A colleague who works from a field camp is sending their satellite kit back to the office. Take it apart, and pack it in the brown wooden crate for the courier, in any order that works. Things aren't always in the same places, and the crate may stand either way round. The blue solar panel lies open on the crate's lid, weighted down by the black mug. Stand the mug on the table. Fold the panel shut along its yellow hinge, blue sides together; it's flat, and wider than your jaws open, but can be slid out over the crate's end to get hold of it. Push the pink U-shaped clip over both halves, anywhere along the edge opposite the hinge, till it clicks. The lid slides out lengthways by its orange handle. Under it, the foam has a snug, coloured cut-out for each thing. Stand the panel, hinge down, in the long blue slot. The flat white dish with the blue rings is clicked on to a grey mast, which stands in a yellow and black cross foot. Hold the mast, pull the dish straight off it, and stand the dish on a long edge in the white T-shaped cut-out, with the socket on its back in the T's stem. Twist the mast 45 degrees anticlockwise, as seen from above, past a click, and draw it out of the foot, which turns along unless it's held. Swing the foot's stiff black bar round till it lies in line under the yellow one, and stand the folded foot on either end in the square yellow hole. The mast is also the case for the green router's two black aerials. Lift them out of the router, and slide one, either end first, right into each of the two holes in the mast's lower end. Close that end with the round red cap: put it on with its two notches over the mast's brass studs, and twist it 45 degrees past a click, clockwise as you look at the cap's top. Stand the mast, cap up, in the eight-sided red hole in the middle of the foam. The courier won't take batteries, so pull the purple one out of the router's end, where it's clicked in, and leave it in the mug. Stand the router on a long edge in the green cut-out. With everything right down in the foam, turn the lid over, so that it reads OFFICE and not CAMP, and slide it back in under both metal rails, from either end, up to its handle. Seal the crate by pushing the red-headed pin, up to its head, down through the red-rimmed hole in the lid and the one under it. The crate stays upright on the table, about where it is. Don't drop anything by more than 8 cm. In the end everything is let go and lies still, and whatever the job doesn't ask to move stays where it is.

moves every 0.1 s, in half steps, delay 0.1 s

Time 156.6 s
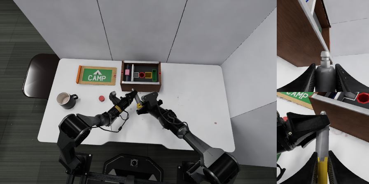C568 R505703317454567558587519546012 L496714334565517574525403500025

R500514496
R502510496
R502508496 L502494500
R502506496 L502494500
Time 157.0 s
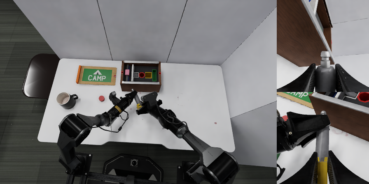C568 R504704317454568558586519547012 L496715334565518574526403500025

R502506496 L502494500
R502506498 L502494500
R502506498 L502494500
R502506498 L502494500
R502506496 L502496500
R502504496 L502494500
R502504498 L502496500
R502504498 L502496500
L500496500
L500496500
L502496500
R500502498498500496490 L502496500
R498502498495500490490
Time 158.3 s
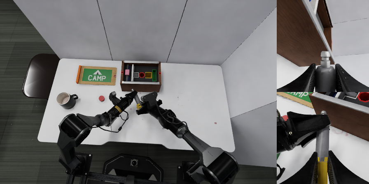C568 R504704317454568558586519547012 L496715334565518574526403500025

R498502498493500488490
R500502498495500488490
R502502494500500494490 L498496502
R503502492504500500490 L498496502
